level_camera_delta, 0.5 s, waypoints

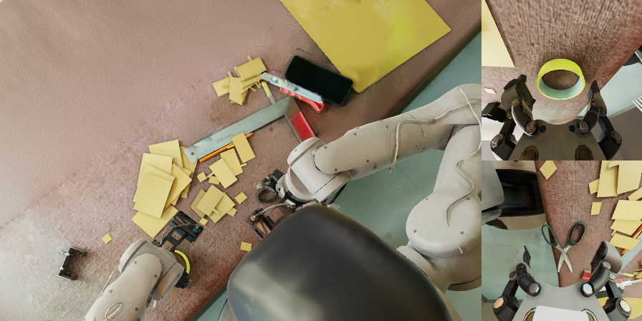R 92 1111 120, -20 97 -16, -64 -1 77, 120. L -162 1156 -25, 0 100 -1, 82 0 -58, 106. Camera 1173, 0 98 19, 100 0 0

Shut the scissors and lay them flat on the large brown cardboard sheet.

R499544502500500500501 L472458511500506500459
